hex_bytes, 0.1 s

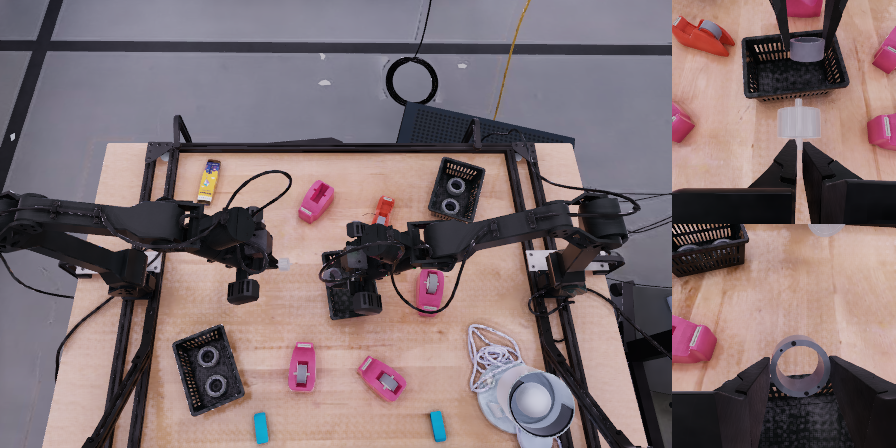R 25 925 288, -73 68 -4, -8 -3 100, 34. L -100 887 299, 64 77 1, 2 0 -100, 3. Camera 1060, 2 92 40, 100 -3 0

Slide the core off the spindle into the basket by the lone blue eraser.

7BD7F280A810727803FFF800800800800800800FFF
